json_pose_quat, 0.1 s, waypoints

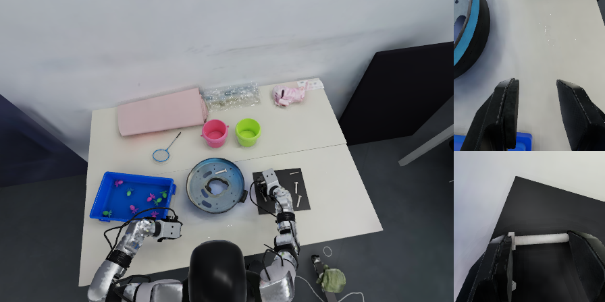R 388 -198 14, 63 26 -73, 37 -93 -1, 49. L 199 149 109, 3 -61 -79, -98 15 -16, 31. Camera 40 -27 1061, 44 -2 -90, -7 -100 -2
{"right": {"position": [0.388, -0.198, 0.014], "rotation": [0.072, -0.914, -0.174, -0.361], "gripper": 0.049}, "left": {"position": [0.199, 0.149, 0.109], "rotation": [0.190, 0.598, -0.734, 0.260], "gripper": 0.031}}

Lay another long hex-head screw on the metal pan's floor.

{"right": {"position": [0.379, -0.174, 0.077], "rotation": [0.076, -0.911, -0.238, -0.329], "gripper": 0.038}, "left": {"position": [0.198, 0.149, 0.109], "rotation": [0.190, 0.597, -0.734, 0.261], "gripper": 0.032}}
